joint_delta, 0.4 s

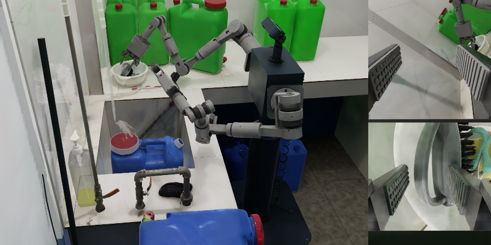R joints -41 86 137 -103 -12 114 77, 647 -498 101, 54 -20 -82, -77 28 -58, 43. L joints 5 111 -139 -113 -49 114 74, 488 124 373, 31 -95 9, -51 -25 -82, 58. Camera 533 1560 1096, -9 -82 -56, -99 11 0

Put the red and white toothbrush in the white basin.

R573483478500419597543492 L500500500500500500500501
